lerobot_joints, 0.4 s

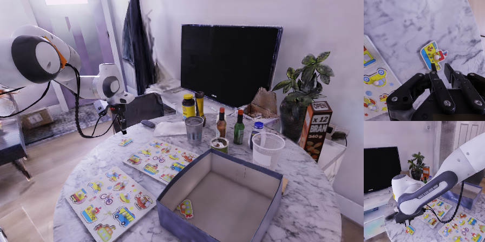R joints 38 61 -8 -67 7 129 52, 631 413 65, 0 -1 -100, 38 92 -1, 23. Camera 147 -421 599, 66 58 -48, 64 -77 -6
{"j1.pos": 38.3, "j2.pos": 61.2, "j3.pos": -7.7, "j4.pos": -67.4, "j5.pos": 6.7, "j6.pos": 128.8, "j7.pos": 52.1, "grip.pos": 26}

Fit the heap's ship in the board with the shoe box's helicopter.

{"j1.pos": 38.3, "j2.pos": 65.7, "j3.pos": -7.5, "j4.pos": -63.4, "j5.pos": 7.5, "j6.pos": 129.1, "j7.pos": 52.6, "grip.pos": 26}
